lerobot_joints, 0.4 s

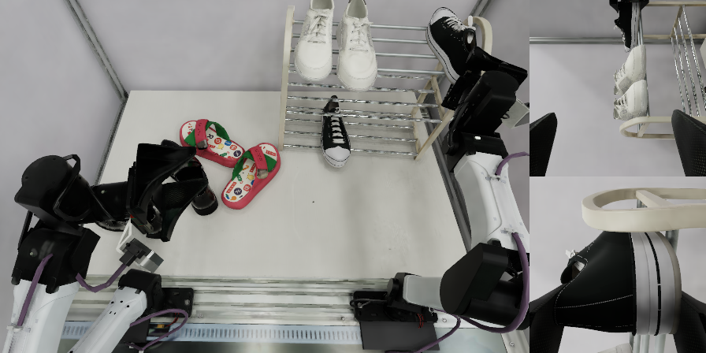R joints -13 77 68 6 19 89, 443 -426 396, 85 -52 -5, -6 0 -100, 73. L joints -12 35 58 -24 70 90, 138 135 439, 14 -99 2, 0 -3 -100, 86. Camera -119 15 861, 51 1 -86, 2 -100 -1
{"right_j1.pos": -13.1, "right_j2.pos": 77.0, "right_j3.pos": 67.8, "right_j4.pos": 5.9, "right_j5.pos": 18.9, "right_j6.pos": 89.4, "right_grip.pos": 84, "left_j1.pos": -11.7, "left_j2.pos": 35.0, "left_j3.pos": 58.0, "left_j4.pos": -23.5, "left_j5.pos": 70.2, "left_j6.pos": 90.0, "left_grip.pos": 99}

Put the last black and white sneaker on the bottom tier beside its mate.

{"right_j1.pos": -12.7, "right_j2.pos": 77.2, "right_j3.pos": 81.2, "right_j4.pos": -5.8, "right_j5.pos": 19.5, "right_j6.pos": 90.4, "right_grip.pos": 37, "left_j1.pos": -11.7, "left_j2.pos": 35.0, "left_j3.pos": 58.0, "left_j4.pos": -23.5, "left_j5.pos": 70.2, "left_j6.pos": 90.0, "left_grip.pos": 100}
